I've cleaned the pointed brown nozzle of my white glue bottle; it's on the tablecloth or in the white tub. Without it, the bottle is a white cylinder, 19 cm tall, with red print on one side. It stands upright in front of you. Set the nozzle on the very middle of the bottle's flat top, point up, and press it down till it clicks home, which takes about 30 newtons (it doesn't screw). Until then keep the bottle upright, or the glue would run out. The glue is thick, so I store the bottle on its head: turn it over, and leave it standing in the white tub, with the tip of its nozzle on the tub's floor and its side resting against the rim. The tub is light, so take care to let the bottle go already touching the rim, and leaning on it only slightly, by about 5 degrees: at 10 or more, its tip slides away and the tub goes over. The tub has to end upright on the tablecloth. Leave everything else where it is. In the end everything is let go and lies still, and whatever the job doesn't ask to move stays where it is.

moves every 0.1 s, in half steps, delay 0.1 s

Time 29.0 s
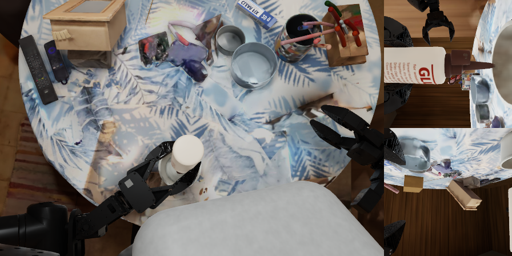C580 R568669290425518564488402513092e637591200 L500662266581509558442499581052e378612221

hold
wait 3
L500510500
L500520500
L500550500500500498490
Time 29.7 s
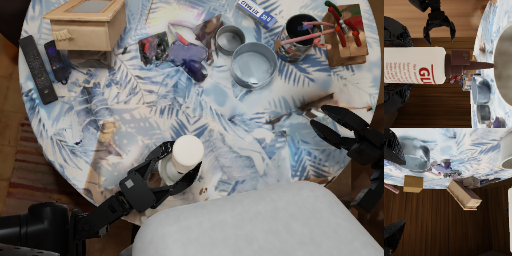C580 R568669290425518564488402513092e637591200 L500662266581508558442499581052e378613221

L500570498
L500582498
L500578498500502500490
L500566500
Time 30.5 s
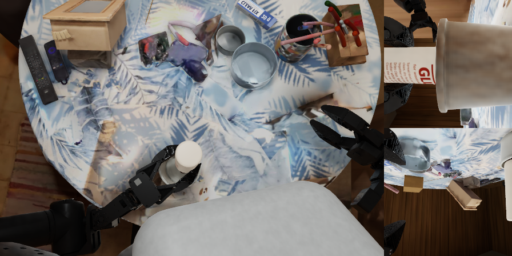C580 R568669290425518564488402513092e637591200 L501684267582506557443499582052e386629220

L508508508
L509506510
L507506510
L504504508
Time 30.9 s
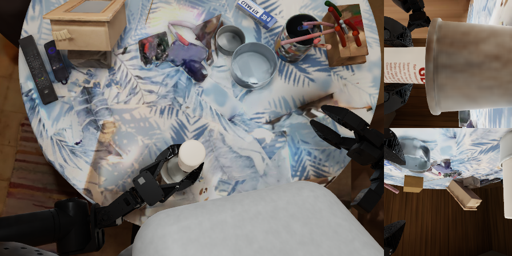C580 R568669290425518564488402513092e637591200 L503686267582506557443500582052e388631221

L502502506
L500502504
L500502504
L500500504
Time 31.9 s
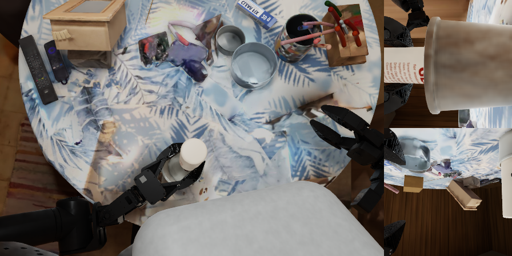C580 R568669290425518564488402513092e637591200 L504686268582506557443500582052e388632221

L513500509
L519500513
L523498515
L525498517
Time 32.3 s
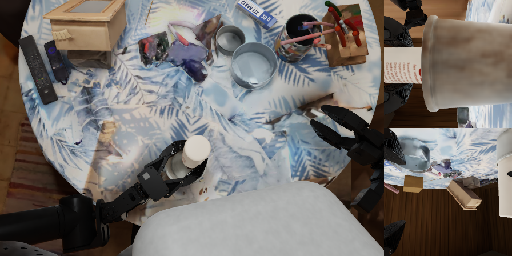C580 R568669290425518564488402513092e637591200 L506687270582507557443499582052e389633222

L525498517
L523498517
L523498517
L523500517
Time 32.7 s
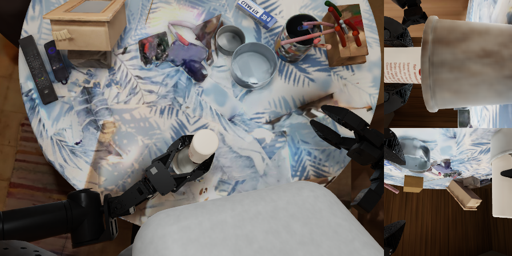C580 R568669290425518564488402513092e637591200 L510687273582507557443500582052e392635223

L523500517
L523500517
L523500517
L523500519
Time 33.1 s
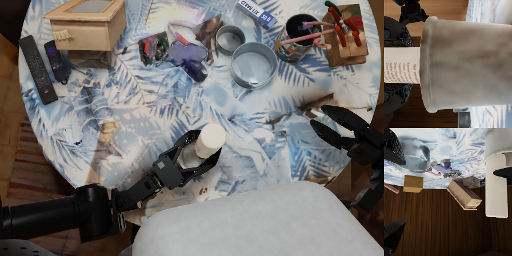C580 R568669290425518564488402513092e637591200 L515687277582507557443500582052e394638224

L521500515
L519498513
L513500509
L508500508
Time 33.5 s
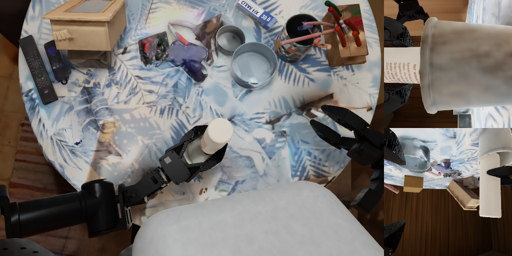C580 R568669290425518564488402513092e637591200 L518687279582507557443500582052e396640226

L504500504
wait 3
L502500500
L502502500498498500490
hold
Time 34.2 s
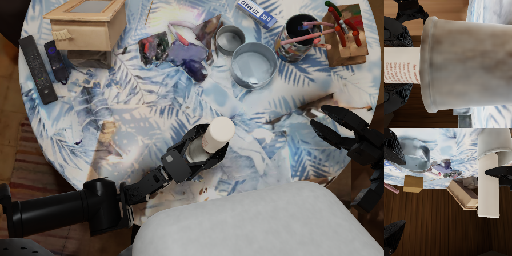C580 R568669290425518564488402513092e637591200 L519687280582507557443500582052e397640226

L502502500
L502504498
L500506498
L498506498
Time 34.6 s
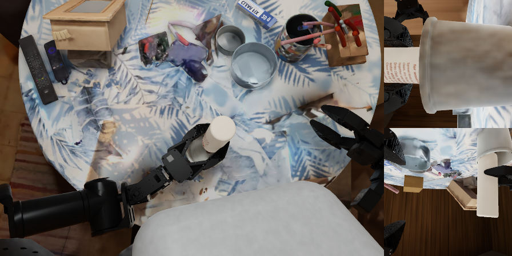C580 R568669290425518564488402513092e637591200 L519687280581507558442500582052e397641226

L500500500
hold
hold
hold
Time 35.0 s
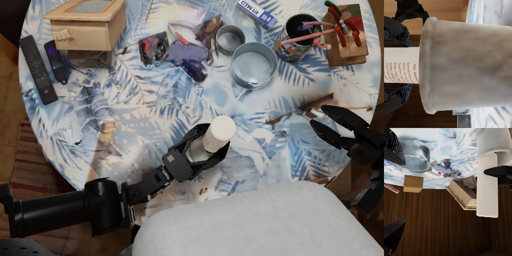C580 R568669290425518564488402513092e637591200 L520687280581507558442500581052e397641226

hold
L498500500500500500508
hold
L500500500500500500514
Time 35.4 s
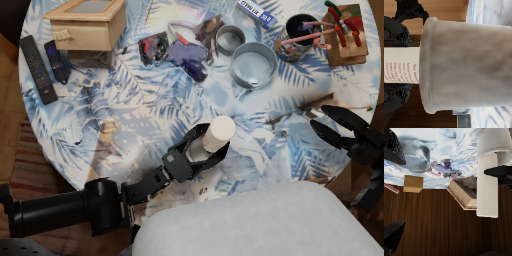C580 R568669290425518564488402513092e637591200 L520687280581507558442500581052e397641226

hold
hold
L498508500500500502496
L500508500
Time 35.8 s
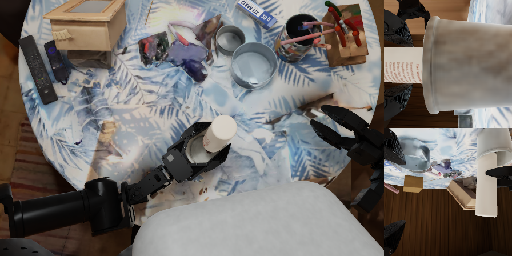C580 R568669290425518564488402513092e637591200 L520686281581506558442500581064e397641226

L500506500
L500502498500500500512
L500502498500500500513
L500502498500500500519
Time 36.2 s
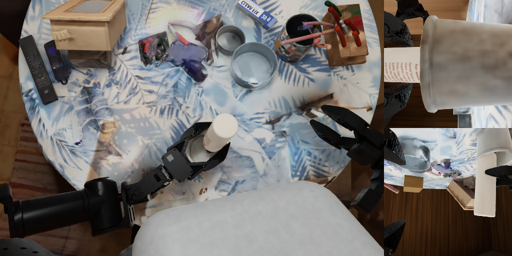C580 R568669290425518564488402513092e637591200 L519687281581507558442500581064e397641226

L500502498500500500513
L500500498500500500508
hold
hold
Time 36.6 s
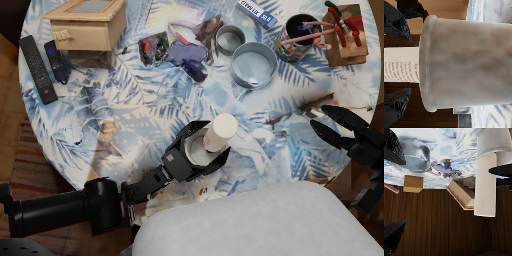C580 R568669290425518564488402513092e637591200 L519687281581506558442500581079e397641226

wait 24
L492500494
L485498489
L466492476500500500509
L452484467500500500509
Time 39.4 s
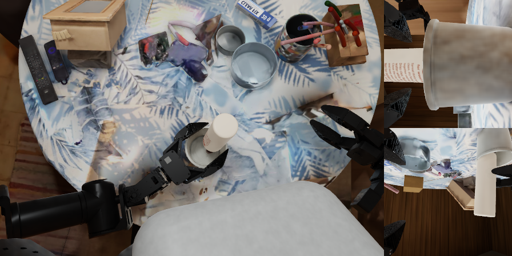C580 R568669290425518564488402513092e637591200 L517686279581506558442500581080e395639225

L439476458498500500511
L437466454498500500507
L437458454
L439452456
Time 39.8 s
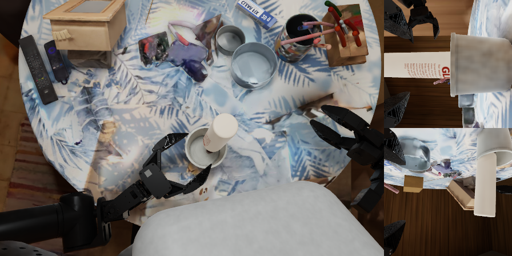C580 R568669290425518564488402513092e637591200 L505680271581506558442500581091e387630222

L456464467
L471476478
L487488491
L496498498
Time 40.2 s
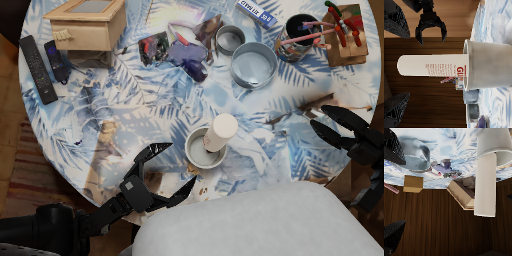C580 R568669290425518564488402513092e637591200 L497674265581507558442500581091e381620220

hold
hold
hold
hold
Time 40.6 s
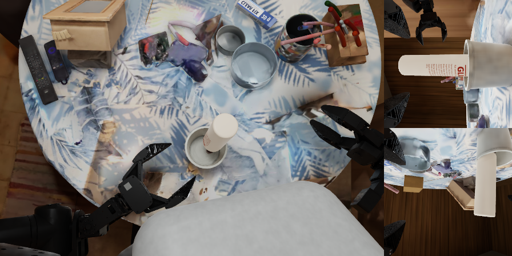C580 R568669290425518564488402513092e637591200 L497673265581507558442500581091e381620220

hold
hold
hold
hold
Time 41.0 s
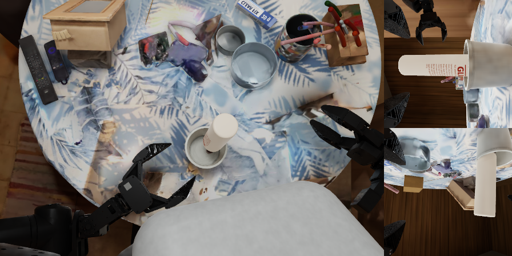C580 R568669290425518564488402513092e637591200 L497674265581507558442500581091e381620220

hold
hold
hold
hold
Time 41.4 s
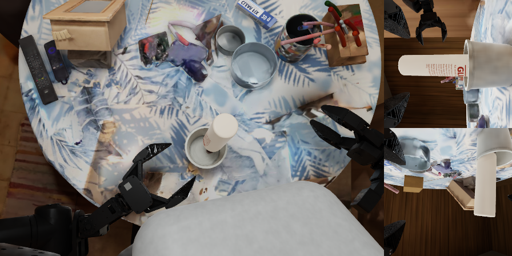C580 R568669290425518564488402513092e637591200 L497674265581507558442500581091e381620220

done
